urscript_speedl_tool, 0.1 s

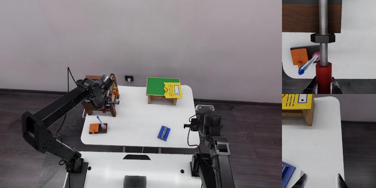R 270 778 376, 4 68 74, 100 -1 -4, 33. L -207 786 460, 1 98 20, 100 1 -6, 17. Camera 1007, -2 82 57, 100 2 0

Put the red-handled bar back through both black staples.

speedl(in_tool([0.000, 0.000, 0.000, 0.00, 0.00, 0.00]), a=5) # right
rq_move(157) # right
speedl(in_tool([0.017, -0.001, 0.003, 0.00, 0.00, 0.00]), a=5) # left
rq_move(219) # left
